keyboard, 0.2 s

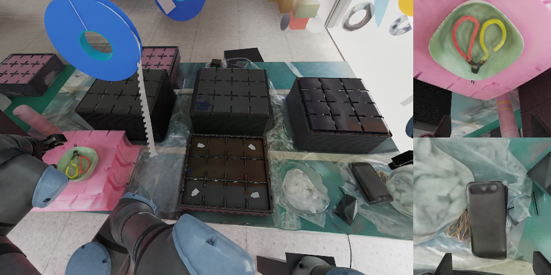R 645 582 234, 0 100 0, -100 0 -7, 87. L -559 480 276, -41 79 46, -80 -7 -60, 87. Camera 764, -4 84 54, 100 5 0

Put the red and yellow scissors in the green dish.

esc
